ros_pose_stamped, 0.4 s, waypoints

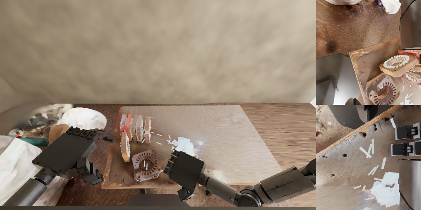R 261 -129 25, 11 -36 -93, -98 -21 -3, 51, tips -107 -44 148, -127 -95 142, -105 -116 150, -51 -80 42, -34 -101 43. L 251 230 228, -8 -12 -99, 91 41 -12, 131, tips -106 20 158, -179 163 137, -155 185 138, -47 84 40, -28 103 41. Base. Camera 33 -1 758, 72 0 -70, 0 -100 1
right_pose: {position: {x: 0.2607, y: -0.1292, z: 0.0251}, orientation: {x: 0.762, y: -0.619, z: 0.158, w: 0.108}}
right_gripper: {position: 0.0514}
right_thumb: {thumb_x: -0.1067, thumb_y: -0.0437, thumb_z: 0.1479}
right_index: {index_x: -0.1269, index_y: -0.0951, index_z: 0.1421}
right_middle: {middle_x: -0.1055, middle_y: -0.1162, middle_z: 0.1495}
right_ring: {ring_x: -0.0513, ring_y: -0.0799, ring_z: 0.0422}
right_little: {little_x: -0.0342, little_y: -0.1009, little_z: 0.0428}
left_pose: {position: {x: 0.2510, y: 0.2302, z: 0.2277}, orientation: {x: -0.540, y: -0.838, z: 0.072, w: 0.004}}
left_gripper: {position: 0.1314}
left_thumb: {thumb_x: -0.1059, thumb_y: 0.0201, thumb_z: 0.1580}
left_index: {index_x: -0.1788, index_y: 0.1632, index_z: 0.1367}
left_middle: {middle_x: -0.1552, middle_y: 0.1850, middle_z: 0.1375}
left_ring: {ring_x: -0.0470, ring_y: 0.0838, ring_z: 0.0400}
left_little: {little_x: -0.0285, little_y: 0.1035, little_z: 0.0406}
base: {forward: 0.0000, left: 0.0000, turn_left: 0.000}

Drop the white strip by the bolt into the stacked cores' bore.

right_pose: {position: {x: 0.2590, y: -0.1339, z: 0.0251}, orientation: {x: 0.787, y: -0.587, z: 0.162, w: 0.104}}
right_gripper: {position: 0.0504}
right_thumb: {thumb_x: -0.1067, thumb_y: -0.0439, thumb_z: 0.1477}
right_index: {index_x: -0.1268, index_y: -0.0950, index_z: 0.1424}
right_middle: {middle_x: -0.1060, middle_y: -0.1167, middle_z: 0.1497}
right_ring: {ring_x: -0.0515, ring_y: -0.0801, ring_z: 0.0416}
right_little: {little_x: -0.0343, little_y: -0.1009, little_z: 0.0425}
left_pose: {position: {x: 0.2511, y: 0.2302, z: 0.2278}, orientation: {x: -0.540, y: -0.839, z: 0.071, w: 0.004}}
left_gripper: {position: 0.1299}
left_thumb: {thumb_x: -0.1058, thumb_y: 0.0199, thumb_z: 0.1581}
left_index: {index_x: -0.1790, index_y: 0.1634, index_z: 0.1367}
left_middle: {middle_x: -0.1555, middle_y: 0.1852, middle_z: 0.1374}
left_little: {little_x: -0.0287, little_y: 0.1036, little_z: 0.0400}
